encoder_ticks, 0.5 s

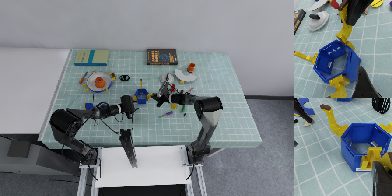R joints 11 107 -45 -75 -45 39, 350 -70 100, 41 77 -49, 88 -47 0, 9. L joints -33 89 -29 44 -30 8, 279 45 109, 49 -69 -53, -85 -23 -48, 37. Camera -194 -8 968, 52 -2 -85, -1 -100 2
2178,3260,1537,1198,1539,2488,9,1674,3063,1719,2546,1711,2138,37

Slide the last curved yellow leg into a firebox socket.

2177,3267,1536,1197,1536,2489,0,1674,3063,1719,2546,1711,2138,38
